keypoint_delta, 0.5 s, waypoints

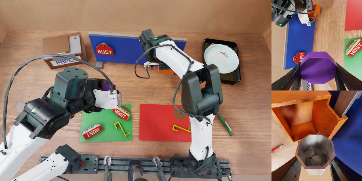R 183 661 492, 63 67 39, -4 -48 88, 46. L -99 535 276, 44 64 63, 5 68 -73, 54. Camera 799, 1 89 45, 100 -1 0

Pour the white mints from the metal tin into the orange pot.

R476521500539428543536474462 L500500500498473529502528471
